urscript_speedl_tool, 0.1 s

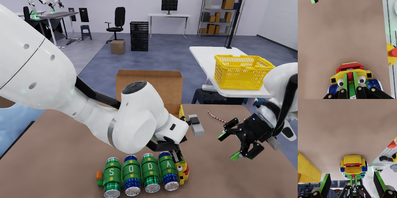R 287 481 417, -63 78 -8, 12 0 -99, 88. L 121 505 395, 45 89 6, 13 0 -99, 14. Camera 595, 1 54 84, 100 -1 0

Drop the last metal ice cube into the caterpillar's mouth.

speedl(in_tool([0.062, 0.007, -0.052, 0.03, -0.04, 0.04]), a=5) # right
rq_move(0) # right
speedl(in_tool([0.022, -0.001, 0.024, 0.01, -0.85, 0.00]), a=5) # left
rq_move(255) # left
